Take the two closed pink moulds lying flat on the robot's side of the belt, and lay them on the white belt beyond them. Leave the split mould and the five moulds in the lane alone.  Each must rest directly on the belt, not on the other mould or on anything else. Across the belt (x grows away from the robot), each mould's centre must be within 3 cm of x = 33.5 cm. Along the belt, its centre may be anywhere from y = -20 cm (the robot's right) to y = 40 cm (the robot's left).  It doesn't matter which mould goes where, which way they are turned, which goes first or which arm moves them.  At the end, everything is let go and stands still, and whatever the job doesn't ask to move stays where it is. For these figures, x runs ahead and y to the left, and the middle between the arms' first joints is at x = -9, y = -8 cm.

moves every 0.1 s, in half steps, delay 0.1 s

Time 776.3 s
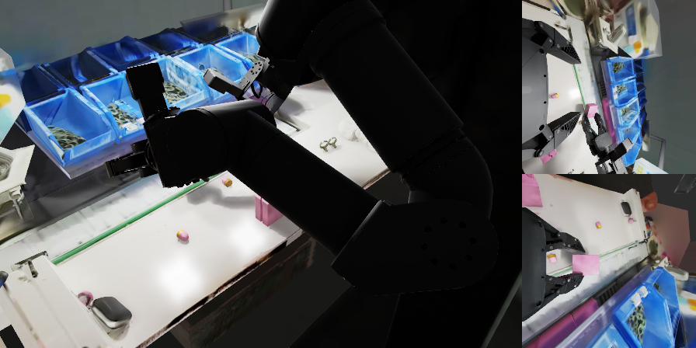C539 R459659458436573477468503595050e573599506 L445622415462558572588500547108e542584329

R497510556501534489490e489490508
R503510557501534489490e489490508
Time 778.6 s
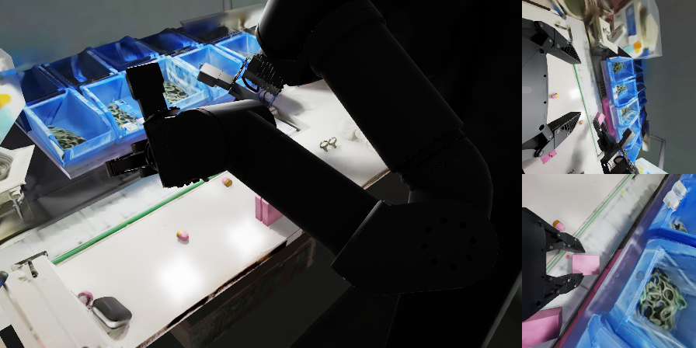C539 R467668484453588510520500598050e569595509 L445622415462558572588500547108e542584329

R500504496500500500531
R503498495500500500525
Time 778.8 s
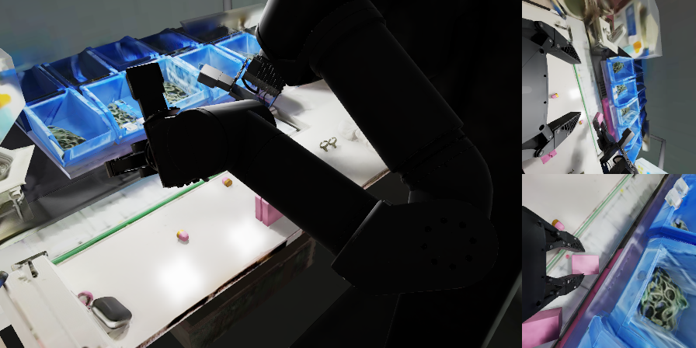C539 R467669484453588510521500598062e569596509 L445622415462558572588500547108e542584329

R506494496500500500509
R519470494
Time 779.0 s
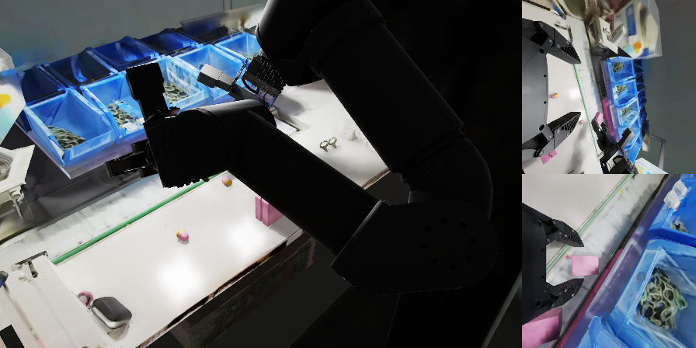C539 R467668484453588510521500598078e570596509 L445622415462558572588500547108e542584329

R529448494
R538428492
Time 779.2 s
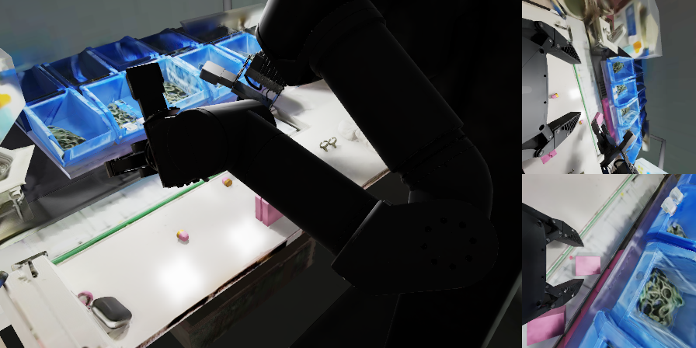C539 R470665483453588510521499598079e571595510 L445622415462558572588500547108e542584329

R545420491
R526450493
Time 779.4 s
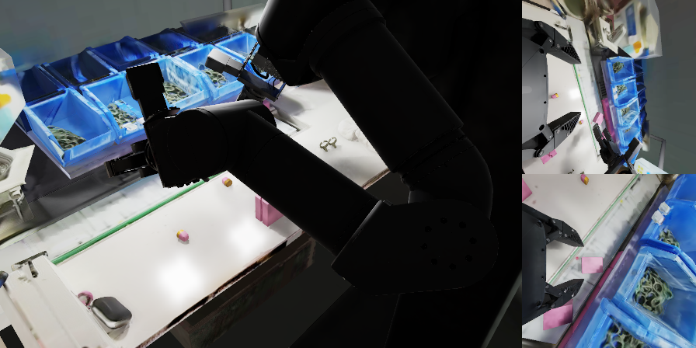C539 R474657482454588510521499598079e574595512 L445622415462558572588500547108e542584329

R505484498
hold
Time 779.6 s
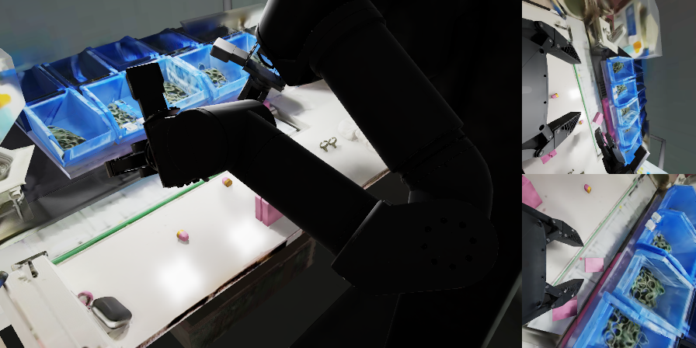C539 R476653482453588510521500598079e575594513 L445622415462558572588500547108e542584329

hold
hold
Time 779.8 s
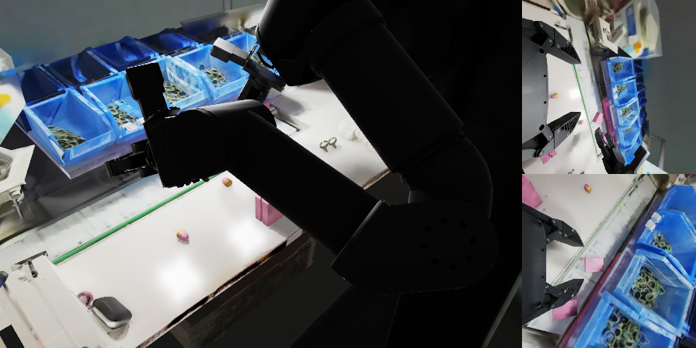C539 R476653482453588510521500598079e575594513 L445622415462558572588500547108e542584329

hold
hold
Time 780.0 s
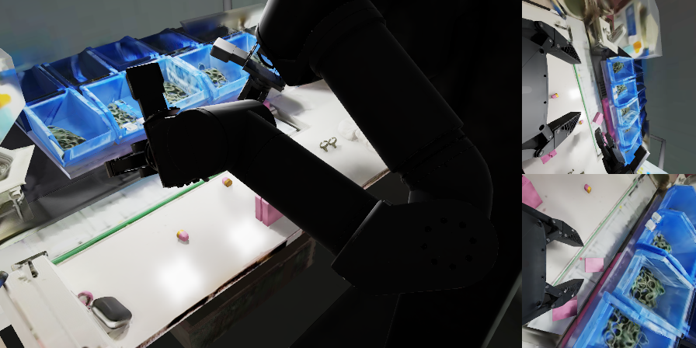C539 R476653481453588510521500598079e575594513 L445622415462558572588500547108e542584329

hold
hold
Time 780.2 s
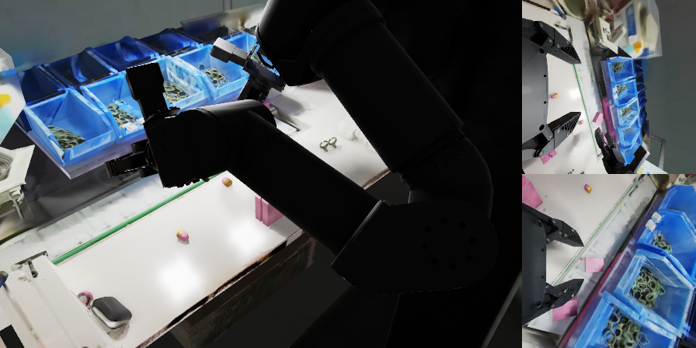C539 R476653482453588510521500598079e575594513 L445622415462558572588500547108e542584329

hold
hold
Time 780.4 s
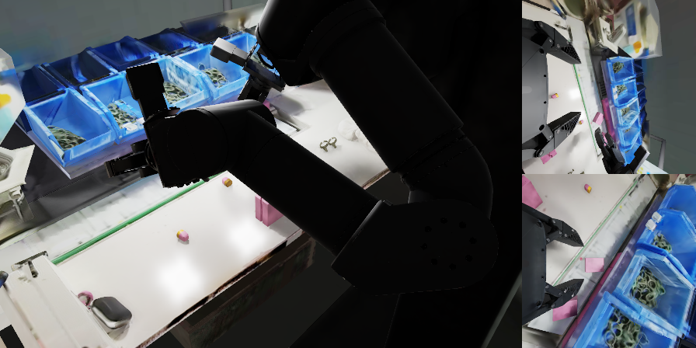C539 R476653482453588510521500598079e575594513 L445622415462558572588500547108e542584329

hold
hold
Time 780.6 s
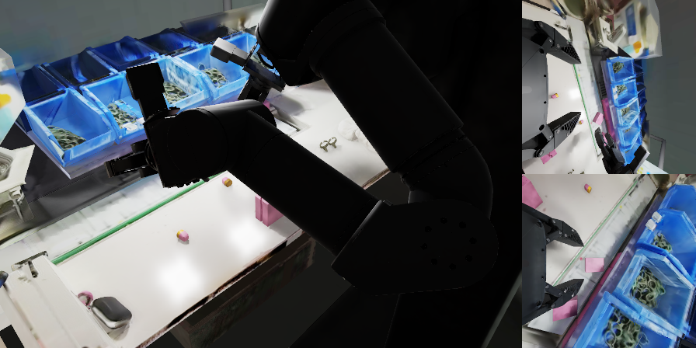C539 R476653482453588510521500598079e575594513 L445622415462558572588500547108e542584329

hold
hold
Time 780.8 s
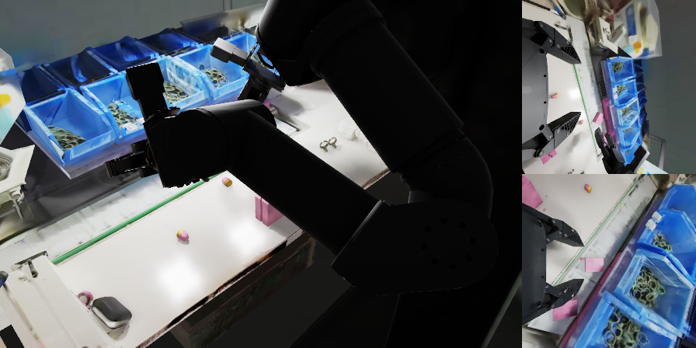C539 R476653482453588510521500598079e575594513 L445622415462558572588500547108e542584329

done
